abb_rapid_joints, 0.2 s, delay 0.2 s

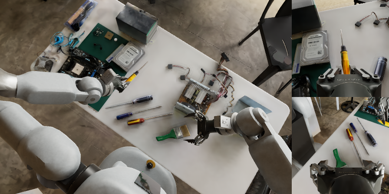R joints 7 47 -63 98 29 -10 -65, 334 -15 152, -34 54 -77, 85 53 0, 95. L joints 11 0 73 -122 -85 12 -26, 390 331 63, 58 -11 -80, -23 -97 -3, 22. Camera 139 45 1148, 21 15 -97, 58 -81 0
T_ROB_R: MoveAbsJ [7.3,47.2,-63.4,98.1,29.3,-9.5,-65.4], vmax, fine, tool0;
T_ROB_R: g_MoveTo 94.8;
T_ROB_L: MoveAbsJ [10.8,-0.3,73.2,-121.5,-85.4,12.2,-25.9], vmax, fine, tool0;
T_ROB_L: g_MoveTo 21.7;

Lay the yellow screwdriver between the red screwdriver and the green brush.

T_ROB_R: g_MoveTo 94.6;
T_ROB_L: MoveAbsJ [12.1,-0.9,74.4,-125.6,-81.5,13.3,-23.3], vmax, fine, tool0;
T_ROB_L: g_MoveTo 0.0;
